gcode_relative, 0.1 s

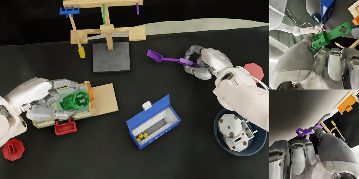R 588 -214 43, 28 65 -70, -93 38 -1, 10, tips -40 -88 195, -39 -105 194, -22 -78 97, -3 -80 91, 16 -86 80. L 426 140 240, -19 -79 -58, 97 -24 0, 41, tips -47 72 197, -46 125 198, -25 79 98, -3 80 94, 15 86 83. Camera 169 10 1055, 32 -4 -95, -12 -99 0

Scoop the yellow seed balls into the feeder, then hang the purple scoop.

T1 G91 G1 X0.7 Y0.0 Z1.1 A0.0 B0.0 C0.0 S0.0
T2 G91 G1 X0.0 Y0.0 Z0.0 A0.0 B0.0 C0.0 S23.1
